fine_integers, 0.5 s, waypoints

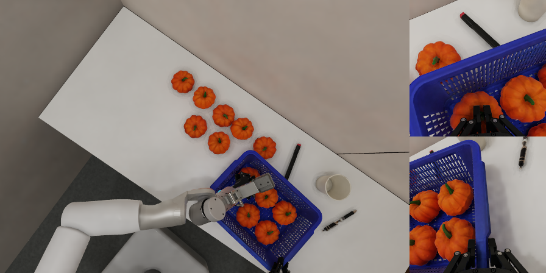R 463 -223 92, 78 19 -59, -6 -92 -38, 17. L 614 17 85, 59 -30 -75, -40 -91 5, 5. Camera 566 191 1012, 6 5 -100, 63 -78 0
46302,-22287,9226,-25303,3155,-12049,1693,61367,1676,8483,27217,-5473,10049,522

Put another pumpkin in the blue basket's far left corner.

46290,-22287,9207,-25297,3160,-12043,0,61371,1828,7254,27239,-5334,9985,2368
